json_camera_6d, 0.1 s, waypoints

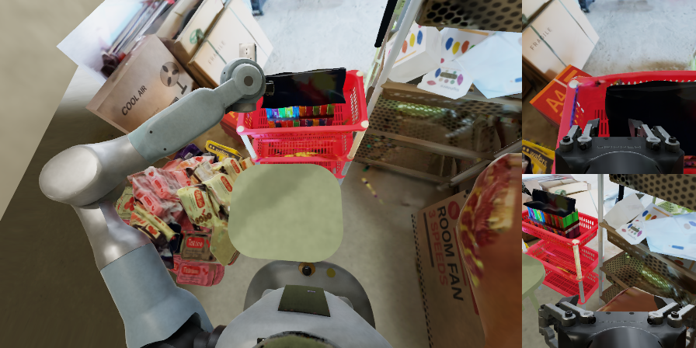R 657 47 358, -21 -45 87, 89 -46 -3, 104. L 6 -284 736, 15 -31 94, 99 4 -15, 42. Camera 1330, -19 -37 -91
{"right": {"position": [0.657, 0.047, 0.358], "rotation": [-0.417, -0.765, -0.490, 0.885, -0.465, -0.027], "gripper": 0.104}, "left": {"position": [0.006, -0.284, 0.736], "rotation": [-0.011, -0.950, -0.311, 0.988, 0.038, -0.149], "gripper": 0.042}}

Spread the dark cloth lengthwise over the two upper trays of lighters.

{"right": {"position": [0.657, 0.047, 0.358], "rotation": [-0.417, -0.765, -0.490, 0.885, -0.465, -0.027], "gripper": 0.104}, "left": {"position": [0.006, -0.281, 0.731], "rotation": [-0.010, -0.948, -0.317, 0.989, 0.038, -0.145], "gripper": 0.042}}
